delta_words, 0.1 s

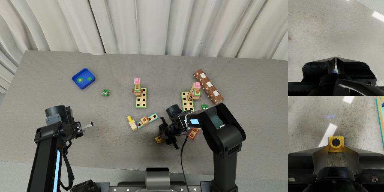R 68 918 191, -47 86 -20, -39 0 92, 31. L -306 732 186, -12 95 28, -95 -2 -32, 2. Camera 936, -2 90 43, 100 2 0

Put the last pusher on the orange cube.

R right 1 up 13 tipaway 0 close 31 L right 0 open 1
